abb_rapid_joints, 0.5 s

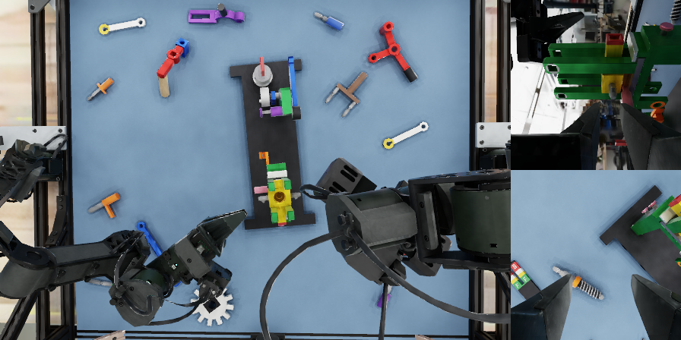R joints 8 93 84 -69 -13 -42, -84 -138 192, -25 18 -95, 61 80 -1, 45. L joints -34 118 44 74 -71 91, -85 48 150, 59 -81 1, 0 0 -100, 16. Camera 4 2 697, -2 3 -100, 0 -100 -3
T_ROB_R: MoveAbsJ [8.2,93.0,84.3,-69.4,-13.1,-41.8], vmax, fine, tool0;
T_ROB_R: g_MoveTo 45.4;
T_ROB_L: MoveAbsJ [-34.5,117.8,43.6,73.9,-70.8,90.7], vmax, fine, tool0;
T_ROB_L: g_MoveTo 16.2;

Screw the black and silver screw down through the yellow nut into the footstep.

T_ROB_R: MoveAbsJ [16.4,95.0,81.9,-70.2,-4.6,-46.1], vmax, fine, tool0;
T_ROB_R: g_MoveTo 46.4;
T_ROB_L: g_MoveTo 15.0;
